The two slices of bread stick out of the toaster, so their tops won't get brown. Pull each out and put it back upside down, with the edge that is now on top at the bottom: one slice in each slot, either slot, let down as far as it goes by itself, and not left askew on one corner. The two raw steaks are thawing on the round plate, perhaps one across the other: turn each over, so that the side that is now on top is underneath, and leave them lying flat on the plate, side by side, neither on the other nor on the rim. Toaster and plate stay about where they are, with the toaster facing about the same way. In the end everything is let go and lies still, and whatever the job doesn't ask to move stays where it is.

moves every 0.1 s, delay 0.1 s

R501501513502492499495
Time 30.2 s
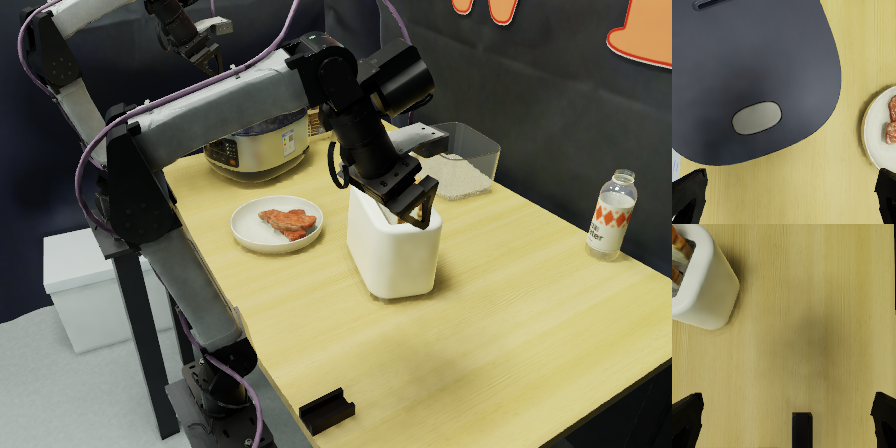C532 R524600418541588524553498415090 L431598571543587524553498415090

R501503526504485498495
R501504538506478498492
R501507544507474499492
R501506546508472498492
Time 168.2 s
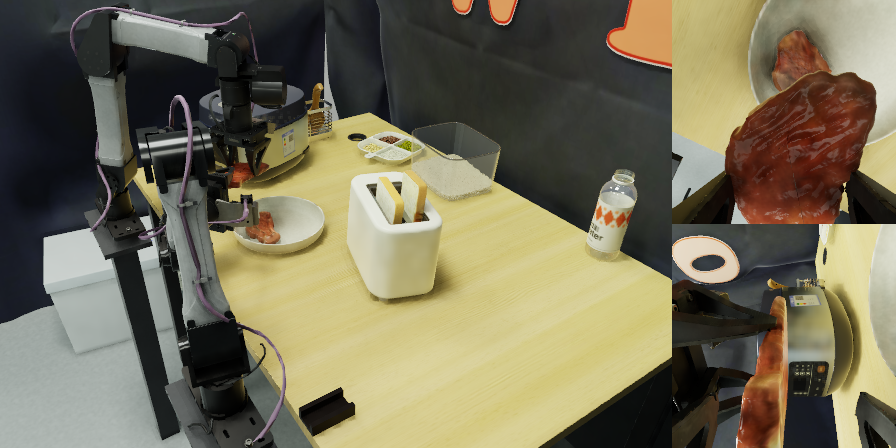C532 R449637505537500593500600500073 L451634517501600499590499456058

R502499502
R502499502
R502498502
R502498502
R502498502
R502498502
R502498502
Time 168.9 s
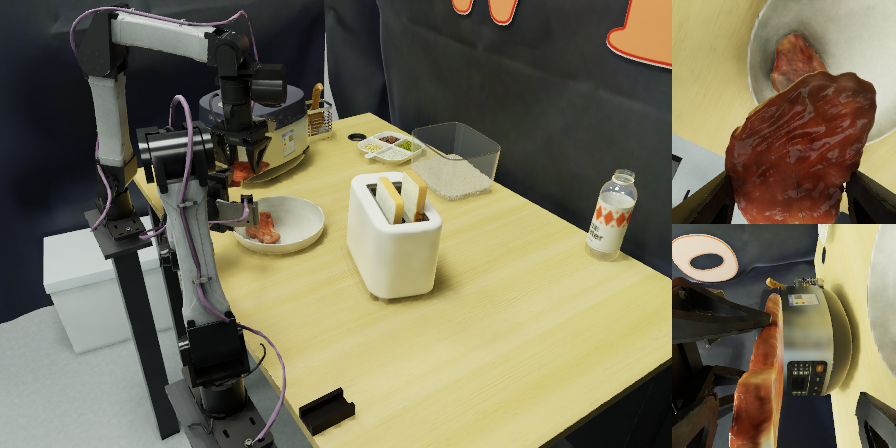C532 R449637505537500593500600500073 L452634517501600499590499456058

R502498501
R501498501
R501498501
R501498501
R501498501501499500494
R501498501501500500494
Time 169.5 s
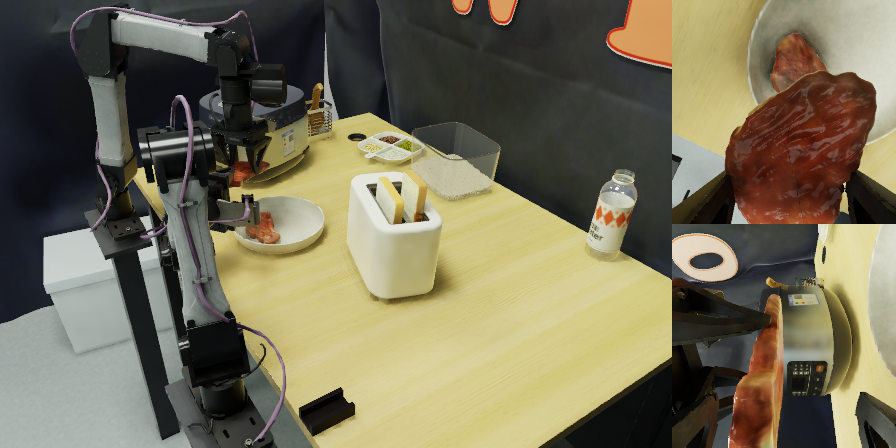C532 R449637505536500593500600500071 L452634517501600499590499456058

R500498500501500500487
R500498500501500500487
R500498500501500500487
R500498500501500500487
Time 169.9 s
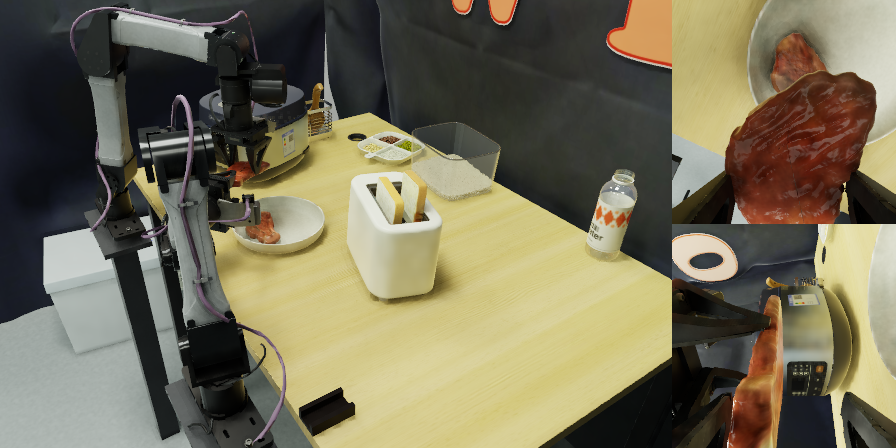C532 R449637505536500593500600500054 L452634517501600499590499456058

R500498500501500500487
R500498500501500500487
R500498500501500500487
R500498500501500500487
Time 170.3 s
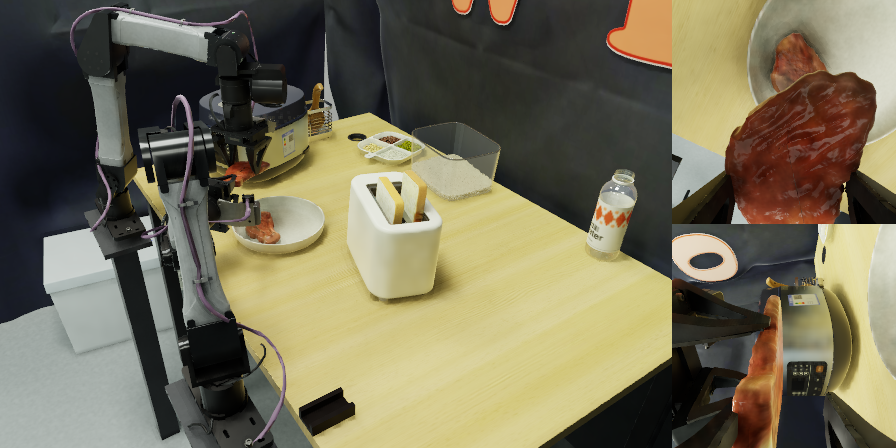C532 R449637505536500593500600500034 L452634517501600499590499456058

R500500500500500500487
R500502500499500499487
R500504500498500499487
R500506499497500499489
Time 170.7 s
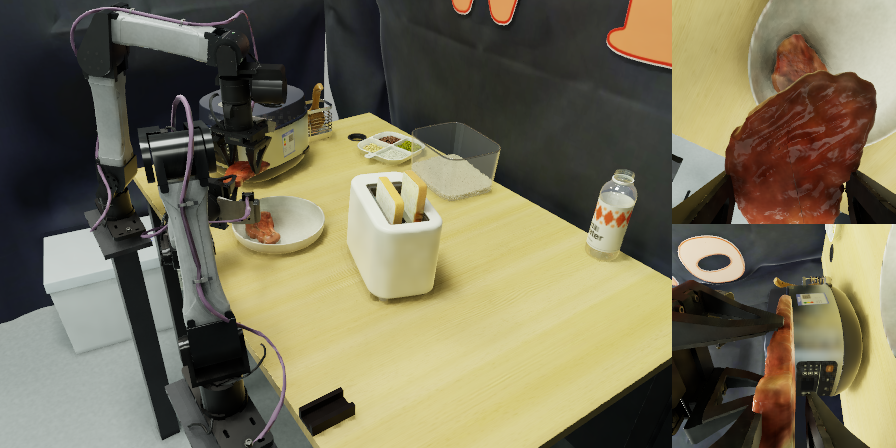C532 R449635505536497593498600504015 L452634517501600499590499456058

R500508499496500498491
R500509499495500498493
R500509499495500498494
R501508499496500499494
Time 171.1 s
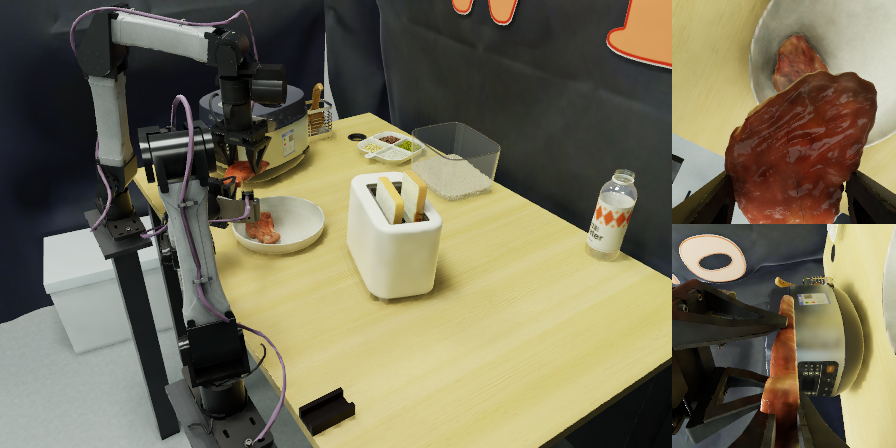C532 R449635506536497593500600503008 L452634517501600500590499456058

R501508499497500500495
R501507499497500501504
R501507499
R501507498
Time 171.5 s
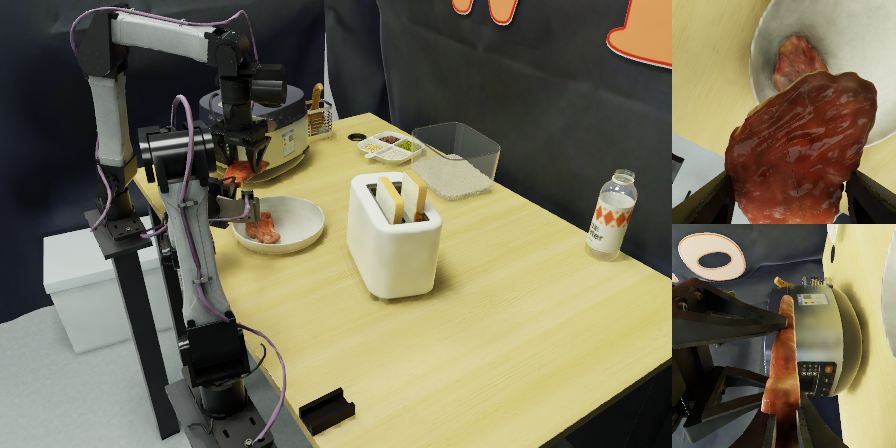C532 R449635506536497593501600502008 L451634517501600500590499456058

R501507498
R501507498
R501507499
R501507499
R501507498
R501507498
R501507498
R501507498
R501507498
R501507498
R501506498
R501506499
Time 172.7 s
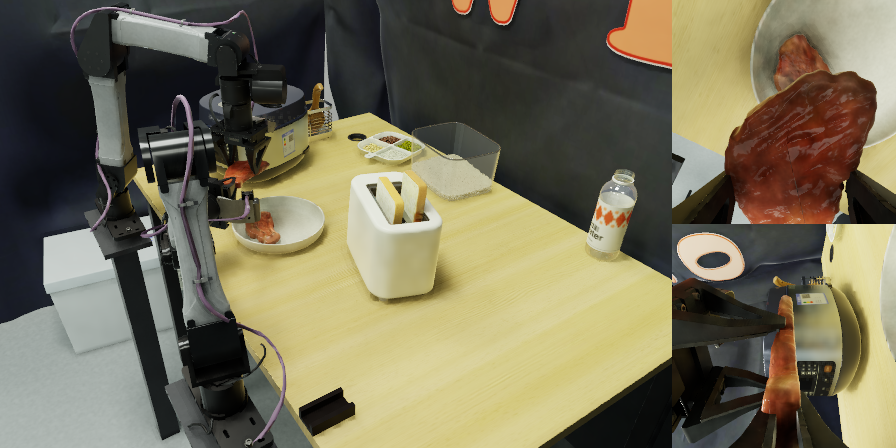C532 R449635506536498593500600502008 L451634518500600500590500456058

R501505498
R501505498
R501505498
R501505498
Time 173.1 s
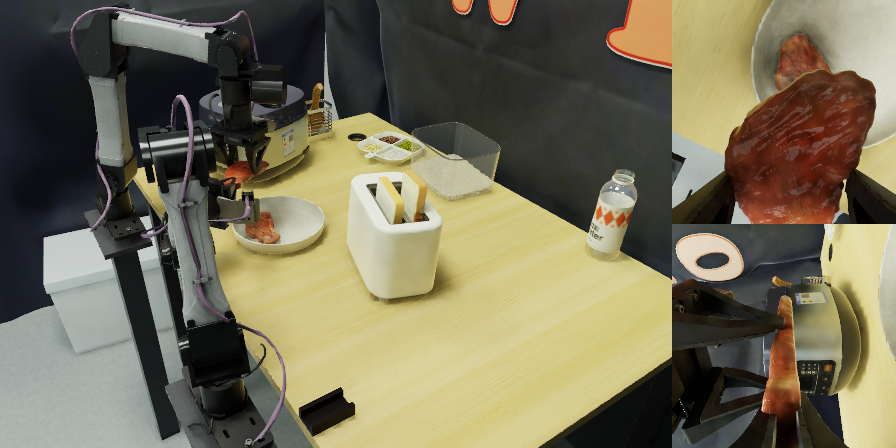C532 R449636506536498593499600502008 L451634517500600500590500456058

R501505498
R501505499
R501505499
R500504499
R500503499
R500503499
R500503500
R500503500
R500503500
R500503500
R500503500
R500503500
R500503500
R500502500
R500503500 L500500501500500500526
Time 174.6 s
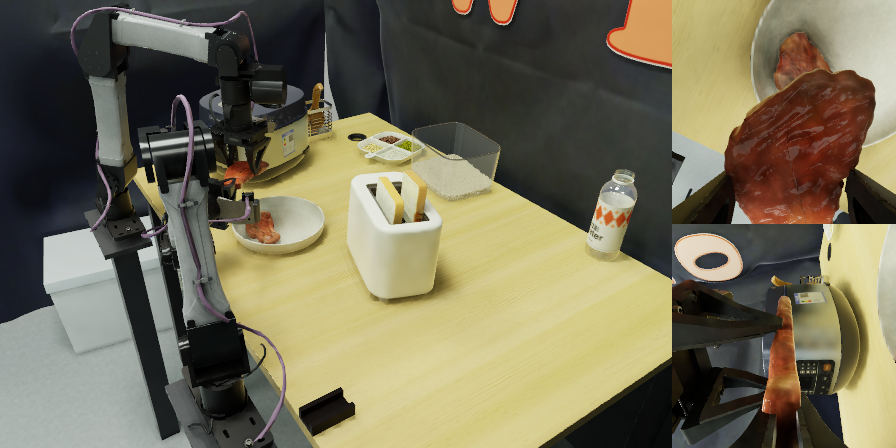C532 R449636505536499593499600502008 L451634517500600499590500456058

R500502500 L500499501500500500526
R500499500 L500500500500500500516
R499487502505500500500
R499482503508500500500 L497500501
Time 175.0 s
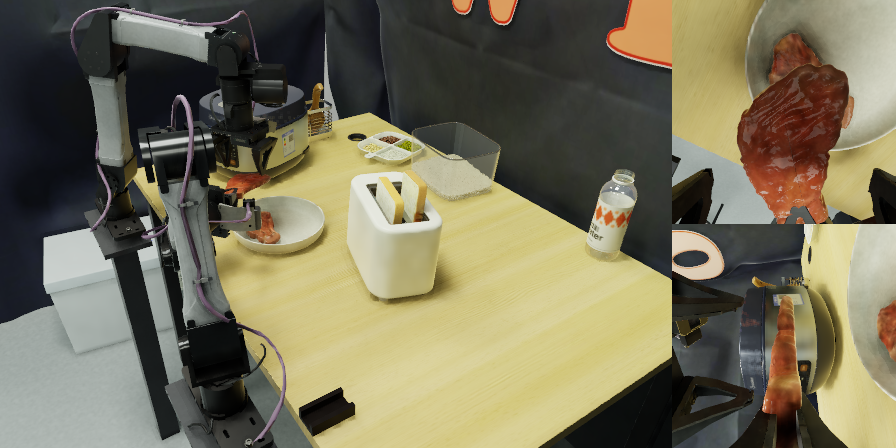C532 R449642504536507593500600493008 L452634517502600499590498456083

R499481503508500500500 L497500501
R499480503509500500500 L496501501
R499480503509500500500 L497501501
R499480503509500500500 L496491501500500501500
R499479503509500500500 L495481500500500500500
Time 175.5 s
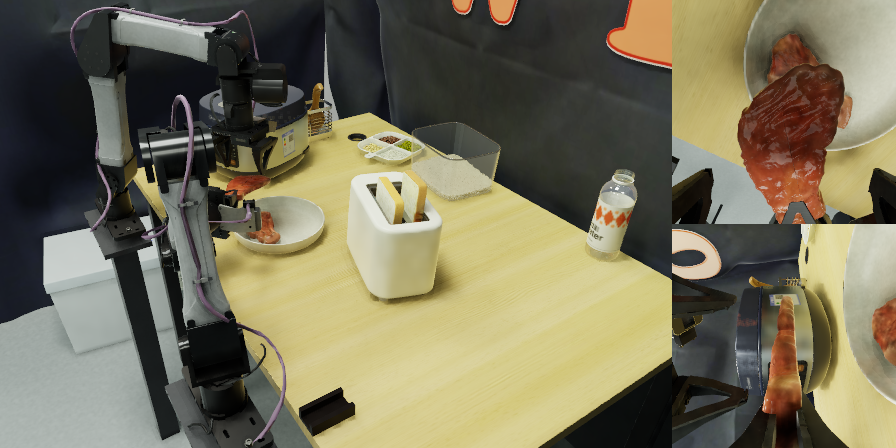C532 R449642504536507593500600492008 L453633517502600498590497456083

R499478503509500501500 L494473500500501496500
R499478503509500501500 L489473499500502496500
R499478503509500500500 L486478499500503497500
R499478503509500500500 L487484499500503497500
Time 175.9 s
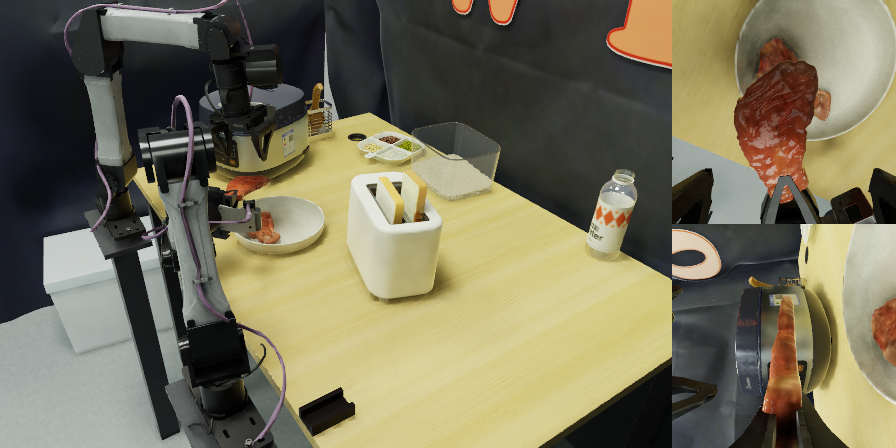C532 R449642504536507593500600492008 L453624517512599497589488456083

R499478503509500500500 L489489499500503497500
R499479503509500500500 L490493499500504498500
R499478503509500500500 L490496498501504499500
R499480503508500501500 L492499498501504499500
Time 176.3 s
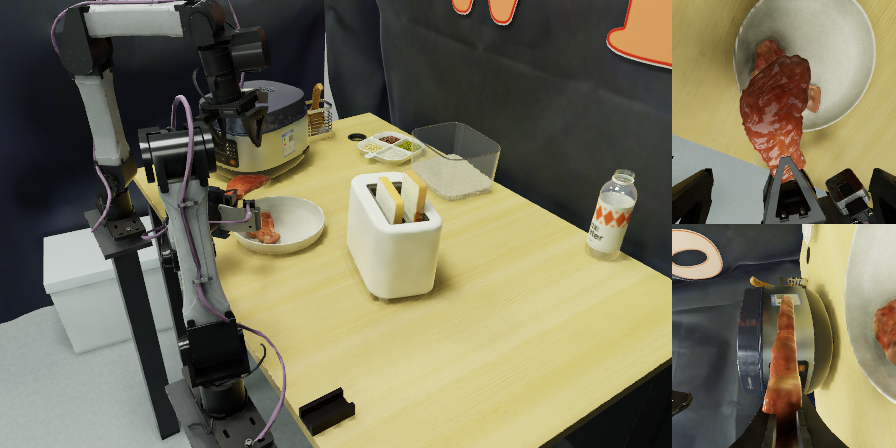C532 R449641504536506593501600494008 L451618517519598496587482454083

R499482503508500501500 L492500498501503499500
R499482503507500501500 L493500499501503499500
R499482503507500501500 L495501499
R499482503503499489500 L497504499
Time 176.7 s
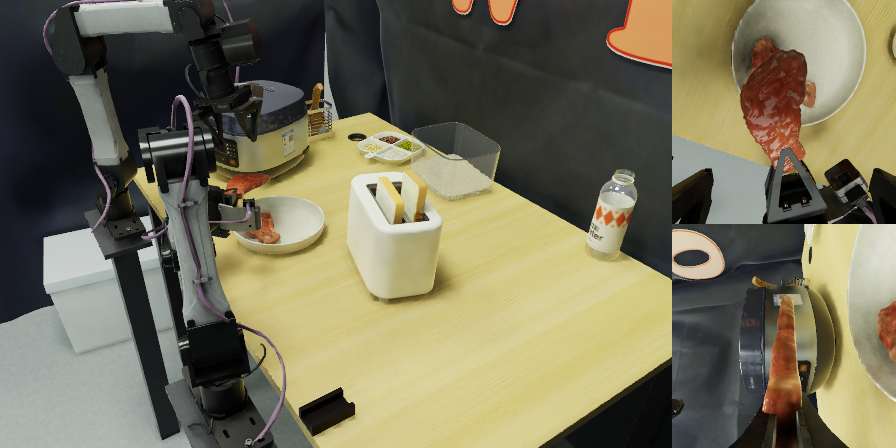C532 R449641504536506593501600494008 L450615516523597496585478453083

R499482503498499476500 L498507499
R499482503491499458500 L498508500
R499482503486499444500 L498508500
R499482503483498435500 L498508500
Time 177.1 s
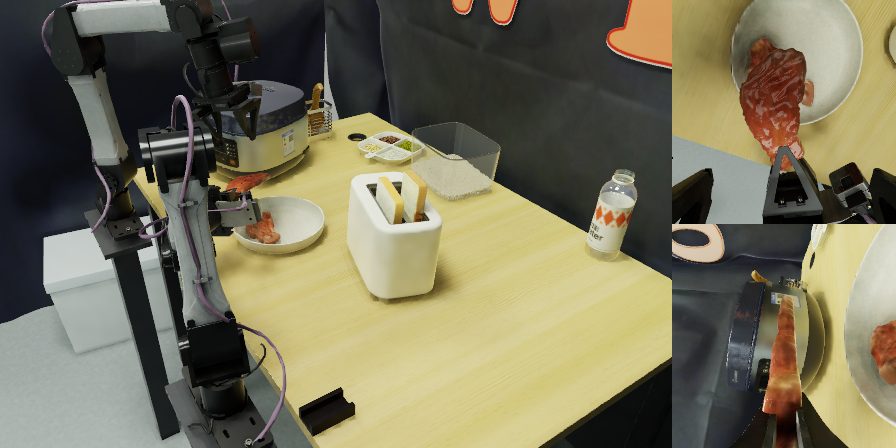C532 R449641504536506593531593482008 L450615516523597495585478452083

R499482503481498430500 L498508500
R499482503480498428500 L498508500
R499482503480499427500 L498507500
R499483502479499427500 L499505501
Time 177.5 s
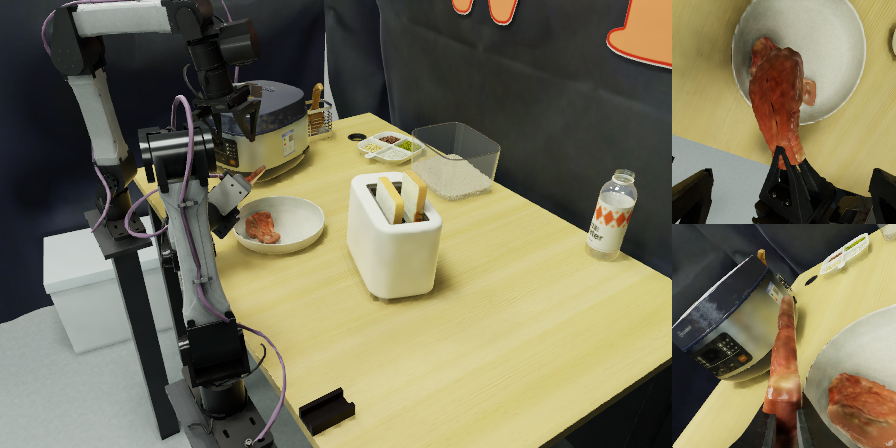C532 R449640505536506593582546465008 L449616516521598496585479451083

R499483502479498426500 L500503501
R499482503479498426500 L501502501
R499482503479498426500 L501502501
R499482503479498427500
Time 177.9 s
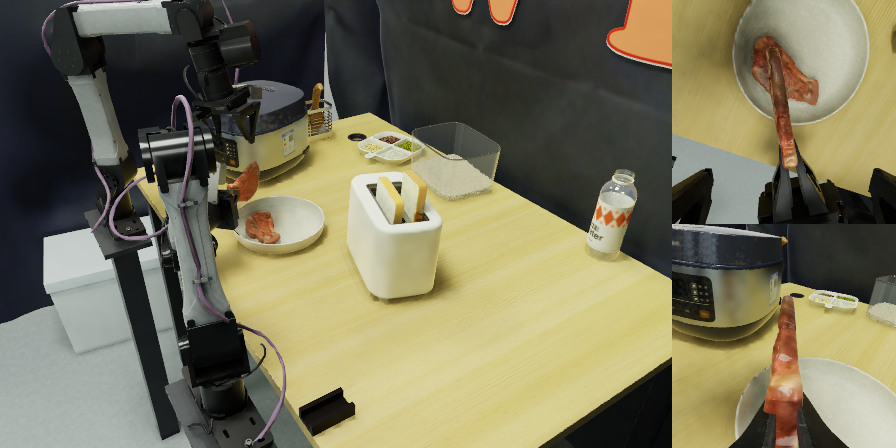C532 R448640505536506593590471467008 L449617516521598496585479451083

R499482502479498427500
R499482503479498427500 L500502501
R499482503479498427500
R499482503483498435500
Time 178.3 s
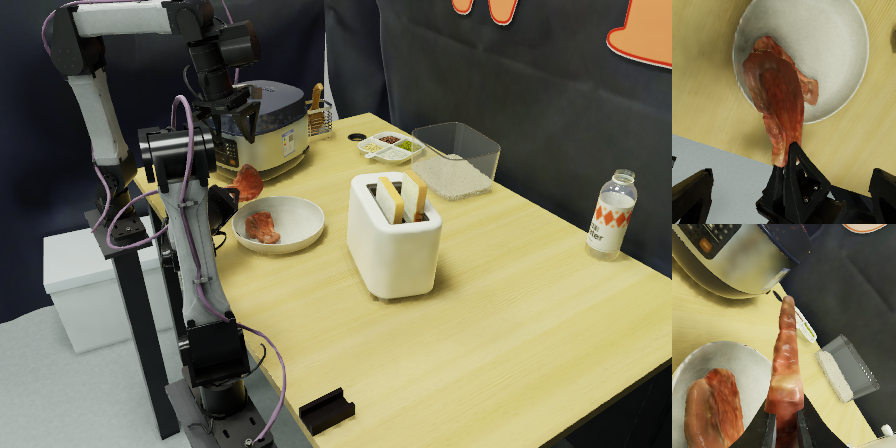C532 R448640505537507593547413488008 L449617516521598496585479451083

R499481503486498443500
R499481503493499463500 L500502501
R499481503499499478500
R499482503504500490500
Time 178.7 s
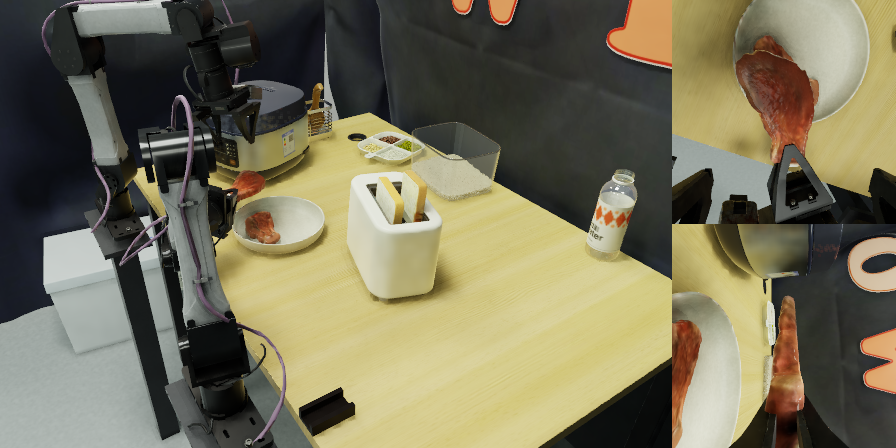C532 R447641505537506593503400506008 L449617516521598496585480451083

R499481503506500496500
R499481503507500499500
R499481503508500501500
R499481503508500502500
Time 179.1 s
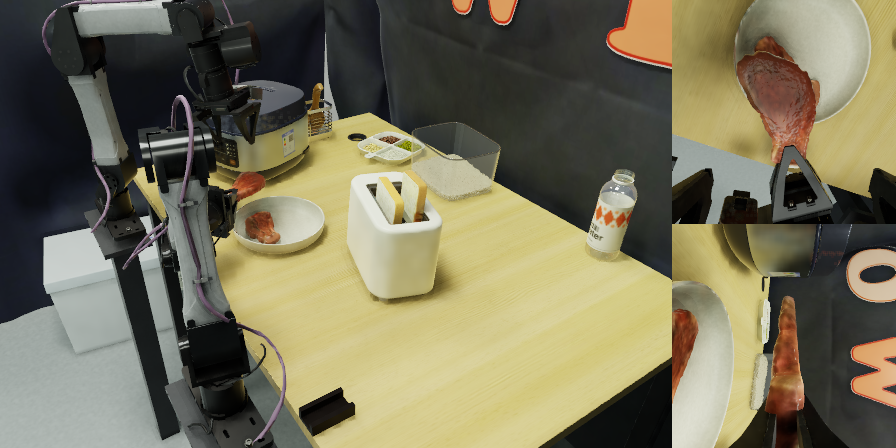C532 R447641505537506593498400508008 L449617516521598496585480451083

R499481503508500502500
R499481503508500502500
R499481503508500503500
R499481503508500503500
R499481503508500503500
R499481503508500503500
R499481503508500503500 L502509498500498503495
R499481503508500503500 L504518497500496506495
R499482503508500503500 L506526495500494508495
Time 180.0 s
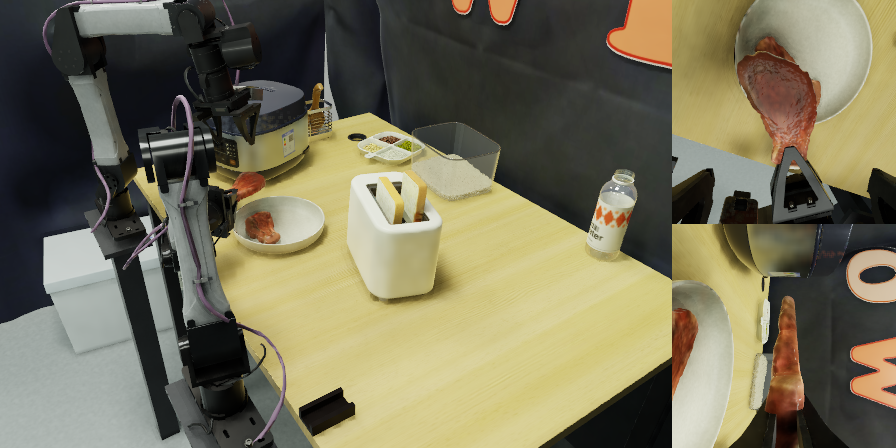C532 R447640505537506593498400507008 L449619516518598497585483451079

R499483503508500502500 L507529495500493509500
R499486502506500502500 L507527495500492508500
R499489502504500501500 L507526495500491508500
R499492502503500501500 L505525496500492507500
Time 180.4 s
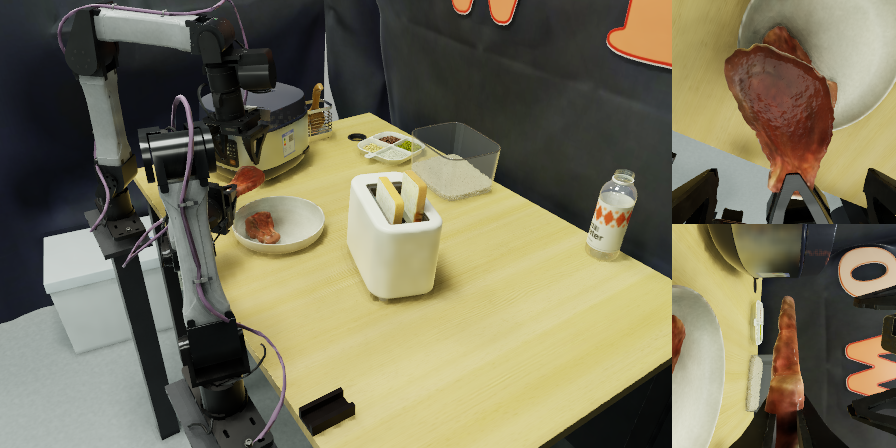C532 R447638506537503593499400503008 L451629514507600498589492455077

R499492502503500501500 L504524496500492507500
R499492501503500501500 L502515498500494504500
R500492501503500501500 L502513498500495503500
R500492501503500501500 L501512499499496502500
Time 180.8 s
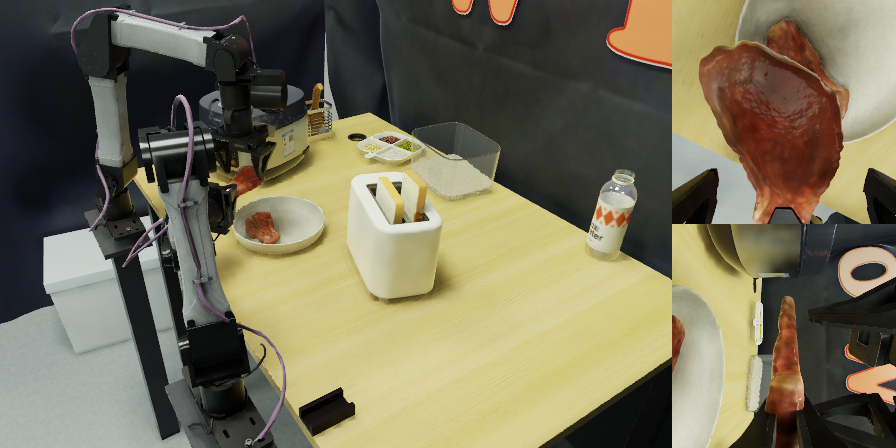C532 R447638506537503593499400503008 L453635513502600499591497459077

R499492501503500501500 L500510499499496502500
R499492501503500501500 L499511499499497502500
R500492501503500501500 L499509499
R500492501503500501500 L499509499
